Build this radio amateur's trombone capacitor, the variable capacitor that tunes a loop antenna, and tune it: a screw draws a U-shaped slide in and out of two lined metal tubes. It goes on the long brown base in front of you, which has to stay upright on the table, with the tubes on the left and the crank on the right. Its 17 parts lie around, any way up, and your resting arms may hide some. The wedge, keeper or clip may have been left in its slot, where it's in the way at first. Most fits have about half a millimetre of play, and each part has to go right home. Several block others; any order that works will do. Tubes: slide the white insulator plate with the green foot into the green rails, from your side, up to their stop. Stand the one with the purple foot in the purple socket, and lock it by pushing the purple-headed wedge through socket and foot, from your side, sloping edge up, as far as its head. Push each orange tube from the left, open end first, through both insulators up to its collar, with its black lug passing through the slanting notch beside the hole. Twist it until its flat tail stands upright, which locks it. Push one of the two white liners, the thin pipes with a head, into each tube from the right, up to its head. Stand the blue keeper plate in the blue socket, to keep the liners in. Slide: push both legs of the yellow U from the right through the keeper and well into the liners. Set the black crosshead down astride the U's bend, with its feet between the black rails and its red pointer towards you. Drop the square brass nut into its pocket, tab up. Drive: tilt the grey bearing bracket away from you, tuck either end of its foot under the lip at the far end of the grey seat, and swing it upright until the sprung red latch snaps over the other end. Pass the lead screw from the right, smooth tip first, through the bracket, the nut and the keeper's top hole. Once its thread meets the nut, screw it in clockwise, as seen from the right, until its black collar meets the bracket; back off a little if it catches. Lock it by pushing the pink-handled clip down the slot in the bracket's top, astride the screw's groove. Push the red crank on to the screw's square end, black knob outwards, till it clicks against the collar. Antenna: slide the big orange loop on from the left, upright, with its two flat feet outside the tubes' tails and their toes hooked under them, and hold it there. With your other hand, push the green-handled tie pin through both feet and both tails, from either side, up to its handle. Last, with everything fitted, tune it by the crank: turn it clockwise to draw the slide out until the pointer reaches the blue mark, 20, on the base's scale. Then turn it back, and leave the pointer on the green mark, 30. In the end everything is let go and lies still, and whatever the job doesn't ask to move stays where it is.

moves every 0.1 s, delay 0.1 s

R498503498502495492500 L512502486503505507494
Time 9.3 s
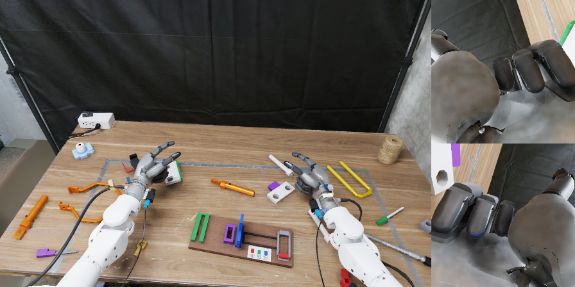C542 R565675424411506546456459420095e601649281 L470666425593487534474539588095e425648287

R497505496505489484500 L524505471505510514494
R498505496506487480495 L530508463506512517491
R499505497506488480495 L530509462506512517494
R497506496506487480500 L530509462506513516492
R497507496506487480500 L530508462506513517495
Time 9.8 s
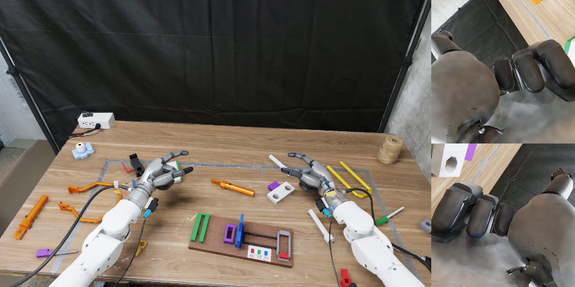C542 R563678421410532528464480409092e606644287 L483668409598510515483522596080e419646283

R498506497506487480496 L530508462506512517491
R497505497506487480500 L530507462506512517494
R497505497506487480500 L530508462505512517492
R497505497506487480500 L530507462506512517494
R497505496506487480496 L531506462506513516491
